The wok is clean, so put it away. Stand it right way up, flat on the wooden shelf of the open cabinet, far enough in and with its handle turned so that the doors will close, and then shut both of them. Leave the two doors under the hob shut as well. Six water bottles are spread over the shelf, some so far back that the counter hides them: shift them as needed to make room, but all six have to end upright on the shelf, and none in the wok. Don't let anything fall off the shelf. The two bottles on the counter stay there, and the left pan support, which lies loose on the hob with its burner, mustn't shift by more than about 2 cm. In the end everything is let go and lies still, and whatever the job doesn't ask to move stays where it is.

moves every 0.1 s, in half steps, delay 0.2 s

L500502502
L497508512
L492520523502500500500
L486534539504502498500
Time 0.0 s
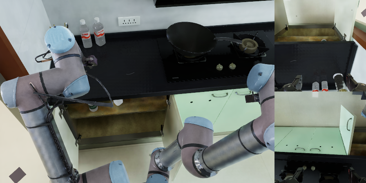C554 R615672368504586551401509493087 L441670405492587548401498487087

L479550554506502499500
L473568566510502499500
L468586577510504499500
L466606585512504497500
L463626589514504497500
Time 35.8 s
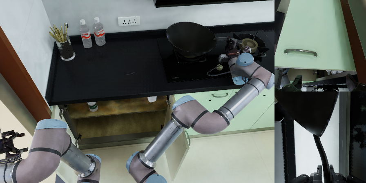C554 R644731526499488599505401488017 L358773369578547542452500588087

R500500500500500500484
R500500500
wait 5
R499500494500504500490
R497500488500506500490
R496498476500512500490
R493494467500516500490
R490494459500520500490
R488494457500522498490
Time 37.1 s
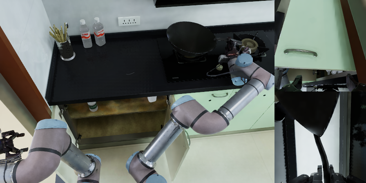C554 R644732525501488599505401488016 L358773369578547542452500588087

R488494457500522498490
R488494459500522498490
R488494463500520500490
R487494465500518500490
R487494469500516500490
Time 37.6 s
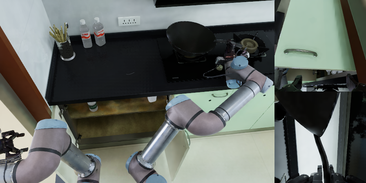C554 R643732519512488599503401488016 L358773369578547542452500588087

R490494477500512500490
R490494479500512498490
R490494481500510498490
R490494481500510498490
R490494481500510500490
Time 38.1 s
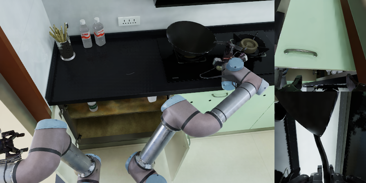C554 R642732515520489597502401488016 L358773369578547542452500588087

R490496483500510500490
R492496483502508500490
R491494485502508500490
R493494487
R493494489
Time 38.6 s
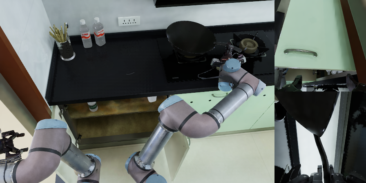C554 R641732512525489596501401488016 L358773369578547542452500588087

R493494491500504498490
R493494491
R493494491500504498490
R493494491500504500490
R493494491500506500490
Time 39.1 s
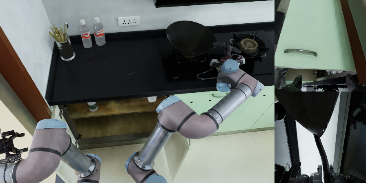C554 R641732510528488595501401488016 L358773369578547542452500588087

R493494491
R493494491
R493494491500504500490
R493494491
R493494493500504498490
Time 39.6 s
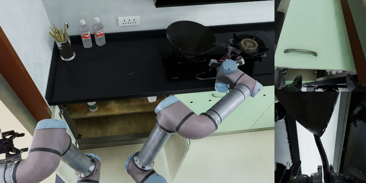C554 R640732509530489595501401488016 L358773369578547542452500588087

R493494493
R493494493502504498490
R494494495
R494494495
R496494498
